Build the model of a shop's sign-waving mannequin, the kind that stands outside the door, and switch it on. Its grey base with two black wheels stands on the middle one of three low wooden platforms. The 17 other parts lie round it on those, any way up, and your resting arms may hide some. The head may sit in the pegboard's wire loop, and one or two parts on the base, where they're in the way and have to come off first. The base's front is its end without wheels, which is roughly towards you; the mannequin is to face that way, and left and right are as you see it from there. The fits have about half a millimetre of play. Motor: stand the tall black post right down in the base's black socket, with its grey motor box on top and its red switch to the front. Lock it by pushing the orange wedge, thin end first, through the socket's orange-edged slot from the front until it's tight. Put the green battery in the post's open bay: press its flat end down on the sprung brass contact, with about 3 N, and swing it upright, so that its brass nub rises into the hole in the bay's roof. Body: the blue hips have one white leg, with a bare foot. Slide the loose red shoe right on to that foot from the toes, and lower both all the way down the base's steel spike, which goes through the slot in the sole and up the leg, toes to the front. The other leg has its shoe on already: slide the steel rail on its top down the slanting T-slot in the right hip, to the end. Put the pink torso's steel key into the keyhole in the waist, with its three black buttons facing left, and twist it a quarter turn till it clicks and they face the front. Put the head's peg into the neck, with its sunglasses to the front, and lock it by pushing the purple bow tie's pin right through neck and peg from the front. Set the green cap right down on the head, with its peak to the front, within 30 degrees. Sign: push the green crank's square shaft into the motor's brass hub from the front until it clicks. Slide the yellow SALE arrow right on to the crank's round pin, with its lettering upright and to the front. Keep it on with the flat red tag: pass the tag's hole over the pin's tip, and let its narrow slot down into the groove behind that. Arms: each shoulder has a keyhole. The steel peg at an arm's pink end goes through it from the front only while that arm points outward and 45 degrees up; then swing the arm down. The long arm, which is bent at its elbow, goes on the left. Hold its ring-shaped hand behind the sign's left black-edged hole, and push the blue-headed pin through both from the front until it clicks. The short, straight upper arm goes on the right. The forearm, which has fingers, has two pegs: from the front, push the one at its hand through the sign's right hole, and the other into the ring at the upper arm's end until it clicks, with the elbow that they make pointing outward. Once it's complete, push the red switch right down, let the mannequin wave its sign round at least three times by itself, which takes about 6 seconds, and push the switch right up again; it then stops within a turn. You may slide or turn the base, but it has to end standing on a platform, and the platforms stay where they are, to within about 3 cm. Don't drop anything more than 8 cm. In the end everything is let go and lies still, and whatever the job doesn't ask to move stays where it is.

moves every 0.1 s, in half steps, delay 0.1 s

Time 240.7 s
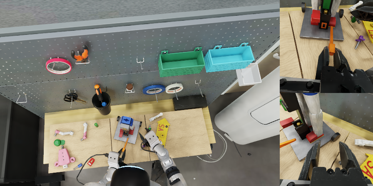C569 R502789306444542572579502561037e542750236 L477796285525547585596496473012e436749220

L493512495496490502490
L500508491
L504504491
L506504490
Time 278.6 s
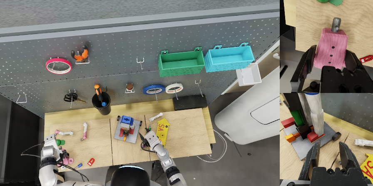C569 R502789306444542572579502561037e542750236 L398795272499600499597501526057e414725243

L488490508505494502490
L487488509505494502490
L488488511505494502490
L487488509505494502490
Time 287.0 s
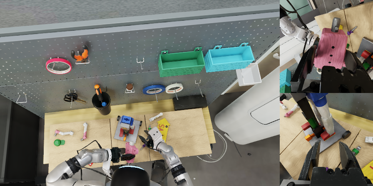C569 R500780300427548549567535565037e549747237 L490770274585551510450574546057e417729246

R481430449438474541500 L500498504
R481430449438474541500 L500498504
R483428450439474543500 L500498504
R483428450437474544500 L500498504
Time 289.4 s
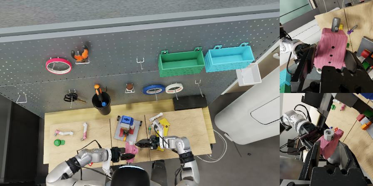C569 R495761286404528499525590536037e552742249 L490770275585551510450574545057e417728246

R500492504
R500494504
R500494504
R499494503
R499494503
R486498503
R477502503
R472504503
R478506505
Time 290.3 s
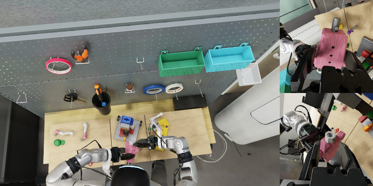C569 R492761286404527499524590536037e550742249 L490770275585551510450574545057e417728246

R482506505
R484506504
R490506503
R488504504
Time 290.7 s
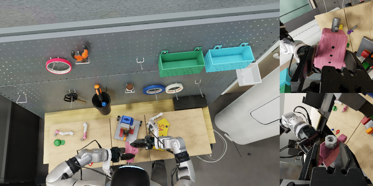C569 R488762286403526499524590536037e548743249 L490770275585551510450574545057e417728246

R488506504
R486506503
R492504502e501496506
R496502502e504494507
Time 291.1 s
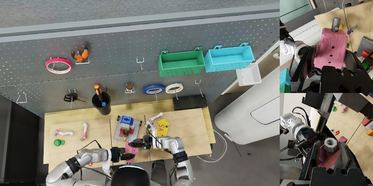C569 R487763287404528500525589537037e547744250 L490770274585551510450574545057e417728246

R498498501
R498498501
hold
hold
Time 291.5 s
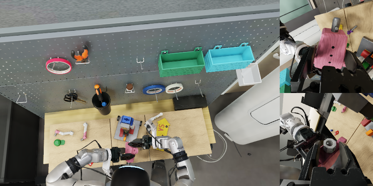C569 R486763287404527499525589537037e548743250 L490770274585551510450574545057e417728246

R498498501498498501464
R498498501499498503464
R499498498498498501477
R499500498500500500479
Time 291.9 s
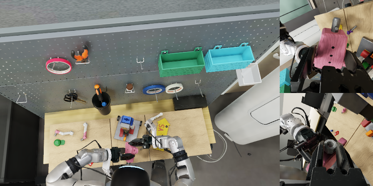C569 R486763287404527499525590537022e548743251 L490770274585552510450574545057e417728246

R501500497500500500479
R499500498500500500479
hold
hold
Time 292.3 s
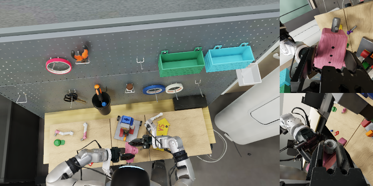C569 R486763287404527499525590537022e548743251 L490770274585551510450574545057e417728246

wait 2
L501498502502500499514
L501498502502500499512
L501498502502500499510
R499496498 L497504499
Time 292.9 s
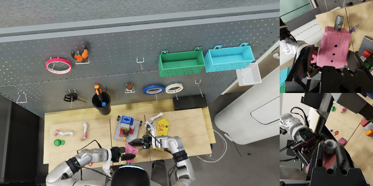C569 R486763287404528500526589537022e548743250 L490769275586550510451575545067e416728246

R499496498 L497504499
R499496498 L497504499
L486498498
L476492497
L478492498
L482492496
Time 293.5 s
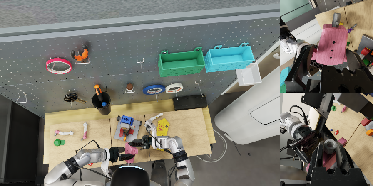C569 R486763286404528499525590537022e548743250 L488768275586550511451573547067e415726245

L483494493
L478496493
L483494493
L484494495
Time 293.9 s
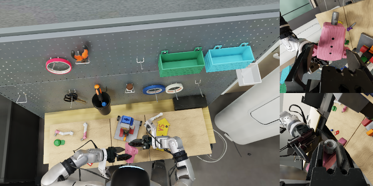C569 R486763287404527499525590537022e548743250 L485766274586550511451574547067e414722244

L484496495
L484496495
L487500496
L492502497
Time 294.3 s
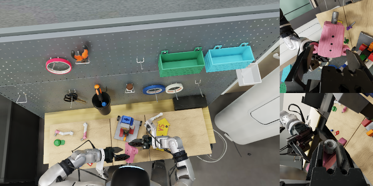C569 R486763287404527499525590537022e548743250 L483765274586550511451574547067e413720243

L495504496
L494506497
L494506497
L494506497
L494506497
L494508497496500505500
L494506497496500505500
L494508497496500505500
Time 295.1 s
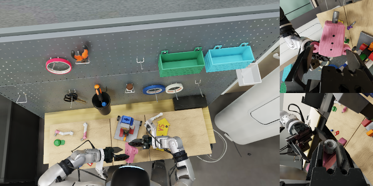C569 R486763287404527499525590537022e548743250 L483764274586549511452574547067e413720243

L495508498
L495508498
L495508498
L494508497
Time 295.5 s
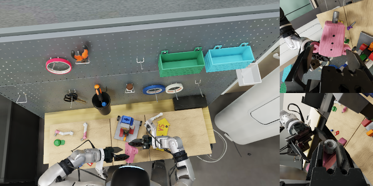C569 R486763287404527499525590537022e548743250 L483764274586550511452574547067e413719243

L494508497
R524486521515508490490 L494508497
R548472545528518481490 L494508497
R572452566546528467490 L494508497
R580440571553532464490 L495506498
R560416577562532463490 L495506498
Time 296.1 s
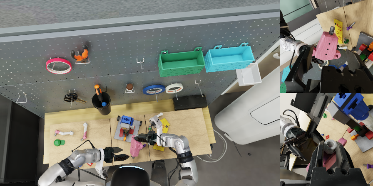C569 R497756296410540519544574551022e551741251 L483765274586550510451574547067e413719243

R535402581566530466490 L497504499
R502390573563526474490
R489390566560524480490e489476544
R475402551550520488490e483478540
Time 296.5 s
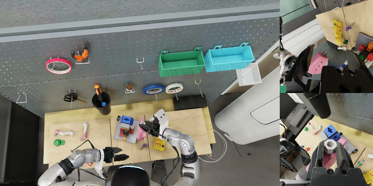C569 R499737308422541548563542566022e551738255 L483765274586551510451574546067e413719243

R471416544544522489490
R449440533537520492490
R439456529534522491490
R437478526534528487490
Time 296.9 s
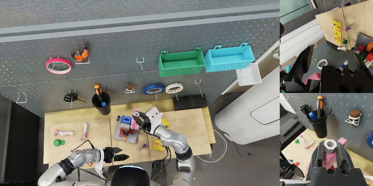C569 R490725313429532563570523568022e545736261 L483765274585551510450574546067e413719243

R444492522536534482490
R467506515530534480490
R488512511524530481490
R503508510515522485490
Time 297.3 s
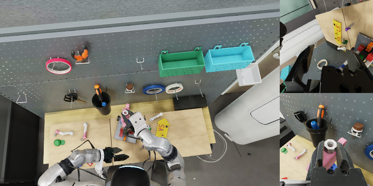C569 R481725315443526578581505558022e536738263 L483765274585551510450574546067e413719243

R504504507507512492490
R505498506505508497490
R505498506504506498490
R505498506504506498490
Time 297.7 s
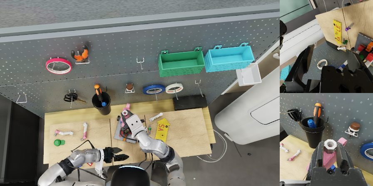C569 R481726315446526580583501556022e535739262 L483765274585551510450574546067e413719243

R506498508502506499490
R506498508502506499490
R505498506
R506498508504506498490
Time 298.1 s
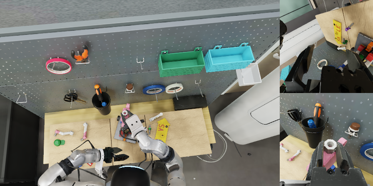C569 R481726315446526580583501556022e535739262 L483765274585551510450574546067e413719243

R505498506
R505498506
R506496508
R506496508
R506496508 L501498506490494485500
R506496508 L502498512479486468500
R506496508 L503496519467478449500
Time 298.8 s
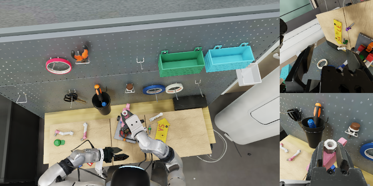C569 R481726315446526580583501555022e535739262 L483765275589545510455579541067e414722243

R505498506 L502496521463474441500
R502498504 L501494524461472437500
L501496524460472435500
L500496522457472434493
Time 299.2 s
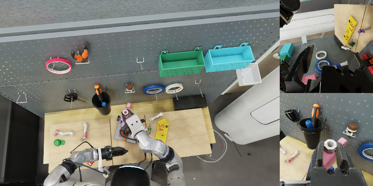C569 R482726316448526581584500554022e535739262 L484763279597513519484597516067e417730242

L499498523457472434493
L499496523457474434486
L499496523458474436490
L497496524458474436486
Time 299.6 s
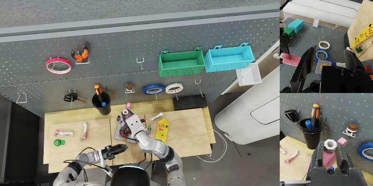C569 R482726316448525582584500554022e535739262 L485762283592482536522597492053e423740241

L497496524457474434490
L499498523457474434486
L499498523457474434490
L499498523459472433488
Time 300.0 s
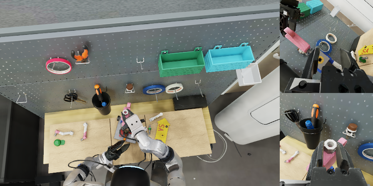C569 R482726316448525582584500554022e535739262 L485761288572461557560577477037e431747240

L497500524459472433493
L498502522457474434500
L497502520457474434500
L498502519456474433500
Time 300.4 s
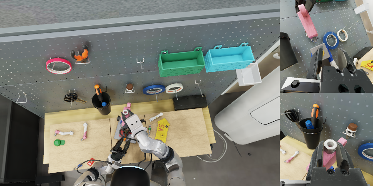C569 R482726316448525582584500554022e535739262 L484760294543454578588541476030e439752238

L501502520459476433500
L503502514466480443500
L506500511474486455500
L508498503484494474500
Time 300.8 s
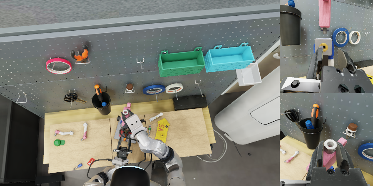C569 R482726316448526582584500554022e535739262 L482760298516462591599506485030e446755236

L510498497493500486500
L512496492497504495500
L512498492
L513496491
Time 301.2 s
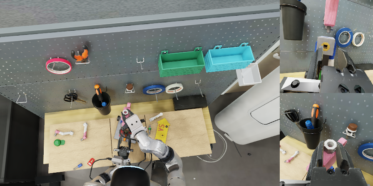C569 R482726316448526582584500554022e535739262 L482760298512464593599501487030e447755235

L513498491
L513498491
L513498491
L513498491
L513498491
L513498491
L513498491
L513498491
L510498493
L506498495
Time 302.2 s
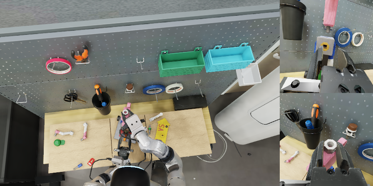C569 R482726316448526582584500554022e535739262 L483760298513465593599500486030e447755234

L505498497
L504498498
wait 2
R500506500
R500512500499500503490
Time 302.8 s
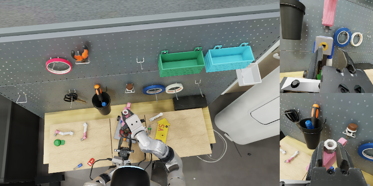C569 R482726316448526582584500554022e535739262 L483760298513465593599500486030e447755234

R500518500
R502516499
R500508500
R500504500
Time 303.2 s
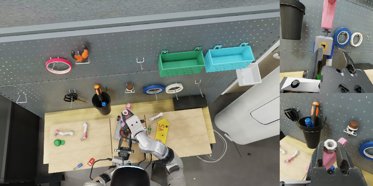C569 R481728316448525582585501553022e536740261 L483760298513465593599499486030e447755234

hold
hold
hold
hold
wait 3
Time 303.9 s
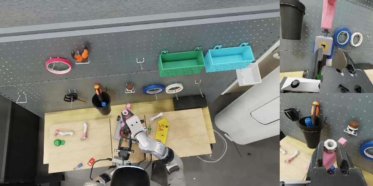C569 R481728316448525582585501553022e536740261 L483760298513465593599499486030e447755234

hold
R502504499
R502508499
R500510500
R497510499
R497508499
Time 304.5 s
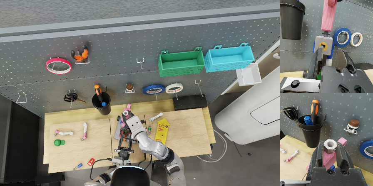C569 R482730316448525582585501553022e536741260 L483760298513465593599499486030e447755234

R500504500
hold
hold
hold
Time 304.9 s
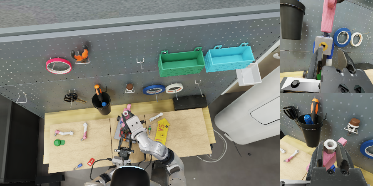C569 R482730316448525582585501553022e537741260 L483760298513465593599499486030e447755234

R499506498
R499512498499498498490
R499514498
R497516499
R499520498
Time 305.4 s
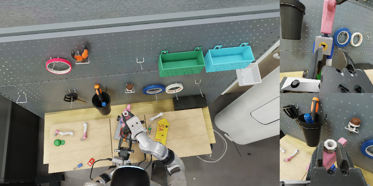C569 R481732315448525581584501554022e537741259 L483760298513465593599499486030e447755234

R499518498
R499510498
R497506499
R499504498
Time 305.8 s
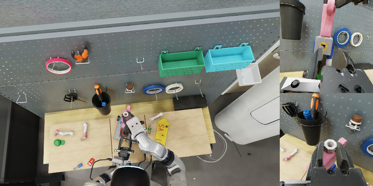C569 R481734315448525581584501554022e538742258 L483760298513465593599499486030e447755234

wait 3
R496502497500484500490
R495502496501468497490
R495502496501458497490
R495502496499458498490
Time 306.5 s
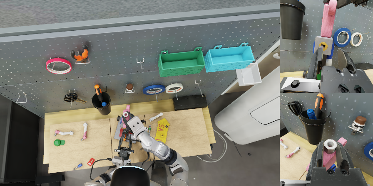C569 R481734315436525573575499566022e542740259 L483760298513465593599499486030e447755234

R496502497497458499490
R496502497497458499490
R498502496497456499490
R498502496497456499490
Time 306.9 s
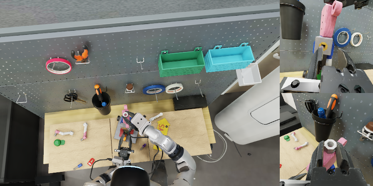C569 R480734315420525554556499583022e548734261 L483760298513465593599499486030e447755234

R498502496499456498490
R500502496499458498490
R500502496499458498490
R500502496497456499490
